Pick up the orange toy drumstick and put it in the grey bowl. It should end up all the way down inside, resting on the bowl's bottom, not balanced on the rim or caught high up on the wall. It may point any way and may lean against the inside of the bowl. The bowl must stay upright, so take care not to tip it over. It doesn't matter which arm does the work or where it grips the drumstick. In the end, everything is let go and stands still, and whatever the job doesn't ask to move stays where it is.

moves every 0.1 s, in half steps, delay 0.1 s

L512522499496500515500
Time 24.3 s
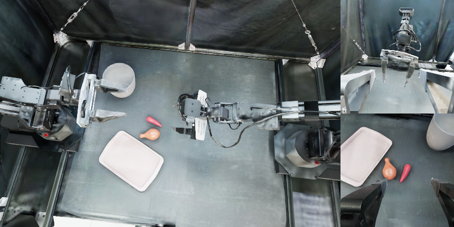C571 R503678306422561514507486599066 L471646306600502495505505600066

L524542499493498529500
L538570498489498545491
L544582493484496554491
L539596492482496560489
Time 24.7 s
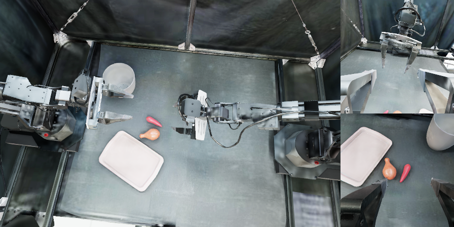C571 R503678306422561514507486599066 L475656306597523496502511599060

L535600488483494562493
L525604485485494562491
L518606482487494562494
L508612479487494562493
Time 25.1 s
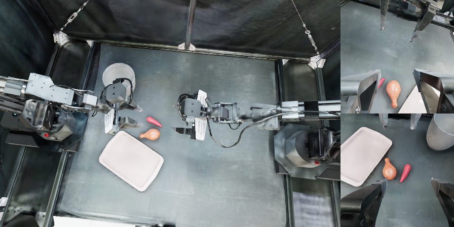C571 R503678306422561514507486599066 L479677303580559494492520598048

L500616478487494562500
L494600481489494551500
L492586481492494541500
L497558486495496527500
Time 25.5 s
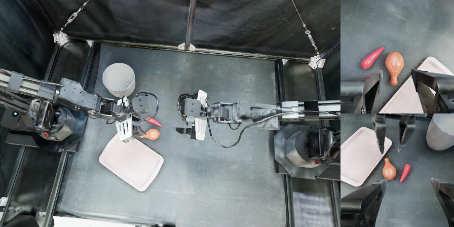C571 R503678306422561514507486599066 L478698300553584492480522596042

L499538490496498517500
L504514496
L508498497
L510490499
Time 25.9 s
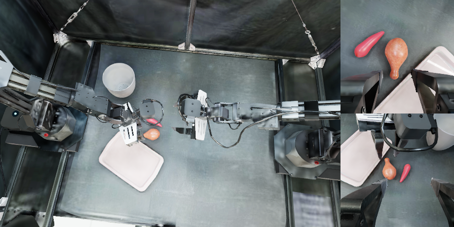C571 R503678306422561514507486599066 L476706298543590491476521595042

L510488501
L510488501
L510488501
L510488501
L508490501
L510488501
L510488501
L510488501
L510488501
L510488501
L510490501
L510490501
L510488501
L510488501
L510488501
L510488501
L510488501
L510488501
L510488501
L510488501
L508490501
L508490501
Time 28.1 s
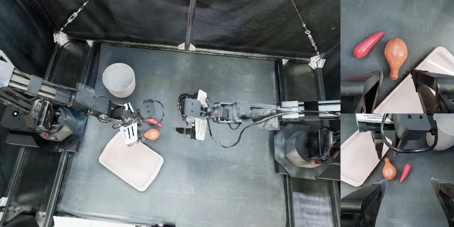C571 R503678306422561514507486599066 L476706298543590491476521595042

L508490501
L508508501
L510526501
L508536501
L502540502
L498532502
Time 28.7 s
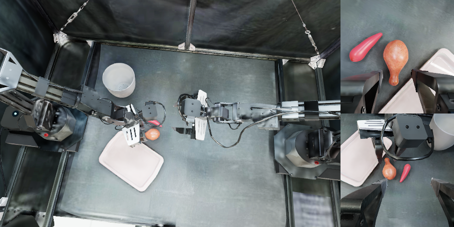C571 R503678306422561514507486599066 L478711298544589491477521595042

L498524502
L496512502
L496506502
L496502502
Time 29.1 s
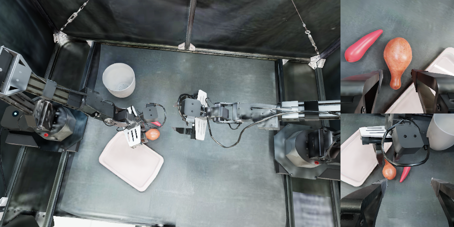C571 R503678306422561514507486599066 L478715298544589491476522595042

L496500502
L494500503
L494500503
L496500502
L496500502
L496500502
L496498502
L496498502
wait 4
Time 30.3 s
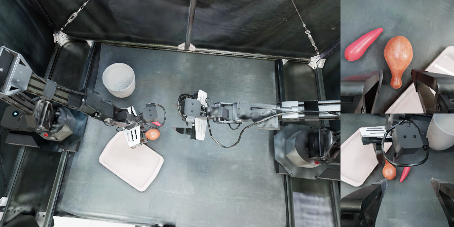C571 R503678306422561514507486599066 L478715298544589491476521595042

hold
hold
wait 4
L496502498500498500493
L492504499500498500493
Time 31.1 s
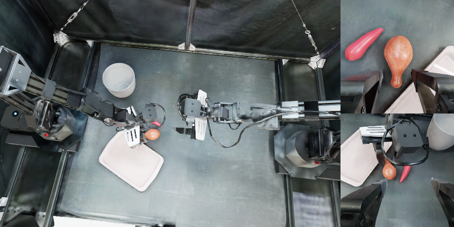C571 R503678306422561514507486599066 L478715298544589491477521595041

L494504499500500500461
L496502496500500500464
L498500496500500500480
L500500496500500500486
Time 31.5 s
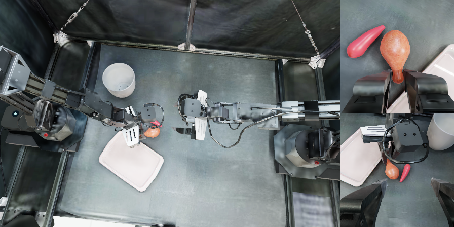C571 R503678306422561514507486599066 L477715298544589491476521595015

L500500496500500500486
L500500496500500500486
L500478498
L498456498
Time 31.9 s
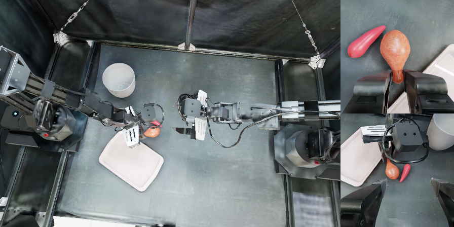C571 R503678306422561514507486599066 L477715299544589492476521595014

L493420509497498510490
L492396519496496521490
L488384538497494528490
L481384548497494530490
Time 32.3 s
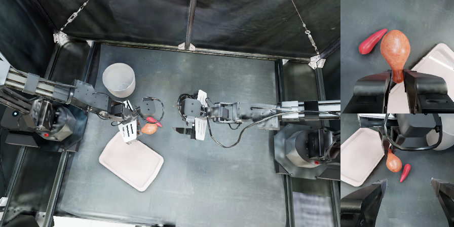C571 R503678306422561514507486599066 L474702300536593491474520595014

L472390561499494532490
L467396570499494532490
L460410581499494532490
L457420589499494532490
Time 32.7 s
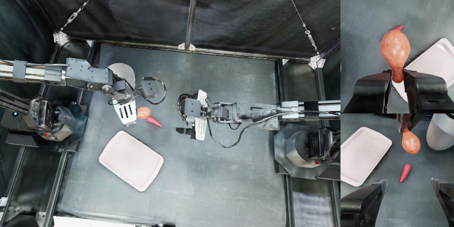C571 R503678306422561514507486599066 L468685311517598491468514594014

L450440598499492532490
L447456604500492534490
L443478607502494534490
L443494609502494534490
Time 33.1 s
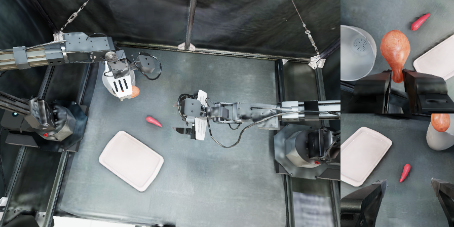C571 R503678306422561514507486599066 L458675328497600491463507593014

L454508595501494526490
L461516583500494520490
L474518559501496510490
L482514542
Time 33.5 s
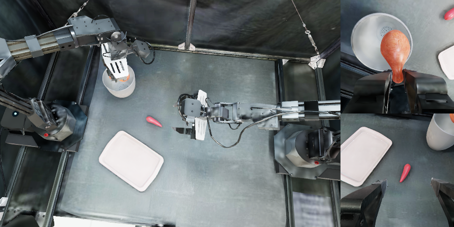C571 R503678306422561514507486599066 L450677343483598491460501592014

L492508523
L497504510
L498504504
L498504504
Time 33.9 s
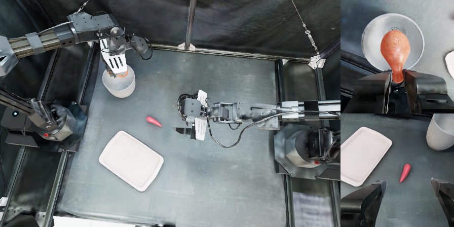C571 R503678306422561514507486599066 L448678347483598492460501591014

L500502502
hold
hold
hold
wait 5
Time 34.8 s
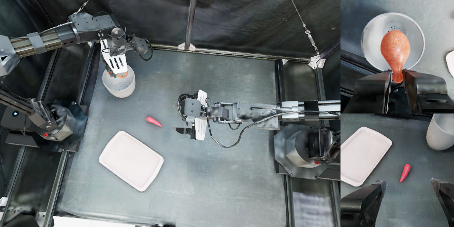C571 R503678306422561514507486599066 L448679347482598491460501592014

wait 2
L500520502500500502490
L498542502498500504490
L494568501497500506490
L492582499495500509490
L492590499497500508490
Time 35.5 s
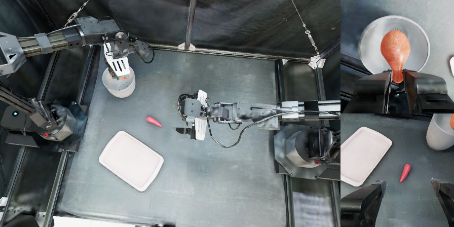C571 R503678306422561514507486599066 L449686348480597491460500592014

L491592495497500508490
L491580495497500506490
L493566495
L493550493
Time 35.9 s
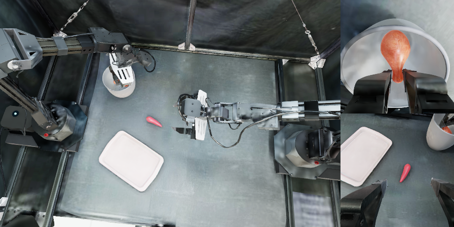C571 R503678306422561514507486599066 L448700348476597489460500592014

L491540493
L491528493
L491518495
L493510495500500502514
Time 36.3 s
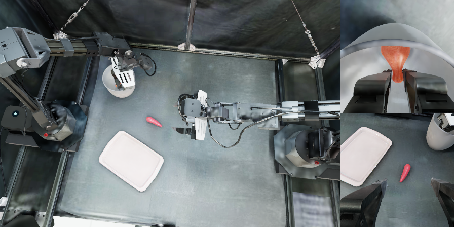C571 R503678306422561514507486599066 L448706348476596489460500592014

L491506495500500502514
L491506493498500502510
L493504493
L493504493
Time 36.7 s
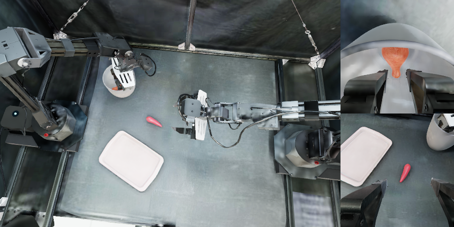C571 R503678306422561514507486599066 L448706349476596489460500592026

L493504493
L493486493
L495470494
L500436496502500498500
L506406501503500492500
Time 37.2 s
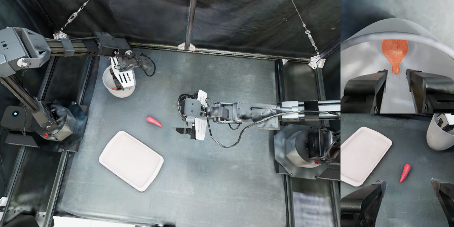C571 R503678306422561514507486599066 L447704348474596488460500591026

L510392503507500487500
L512390503506502485500
L510406503506502485500
L510422503505502487500
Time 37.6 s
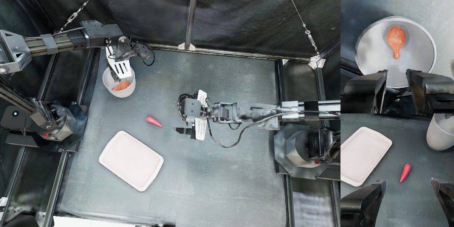C571 R503678306422561514507486599066 L449687349480598491459500591026

L506454501503502492500
L504476500
L502490498
L502492498
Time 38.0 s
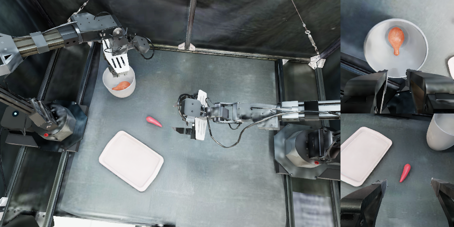C571 R503678306422561514507486599066 L450680349483598493459500591026

L500494498
L502492498
L502494498
L502494498
L502494500
L502494498
L502494498
L502494498
L500494498
L502494498
L502496500
hold
